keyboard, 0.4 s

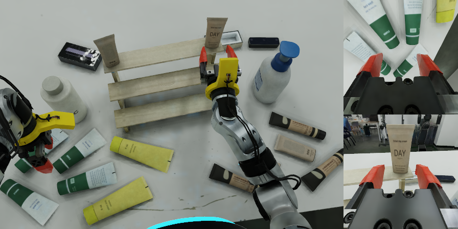R 99 482 378, -5 2 100, 100 0 5, 49. L -261 548 150, 7 97 -24, 30 -25 -92, 56. Camera 639, 0 91 41, 100 0 0

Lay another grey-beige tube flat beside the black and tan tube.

R> a1 w19 L> x1
